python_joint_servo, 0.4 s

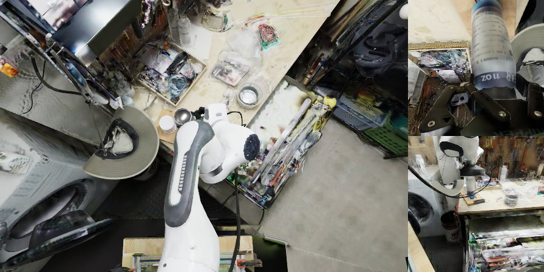R joints -21 -1 8 -123 56 129 -98, 617 -7 199, 43 55 -72, -78 62 1, 69. Camera 369 -73 1013, 23 0 -97, -1 -100 0
arm.servo_j([-0.362, -0.019, 0.145, -2.139, 0.975, 2.254, -1.712])
arm.gripper.move(0.069)

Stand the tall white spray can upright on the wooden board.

arm.servo_j([-0.349, -0.030, 0.146, -2.157, 1.009, 2.291, -1.717])
arm.gripper.move(0.029)
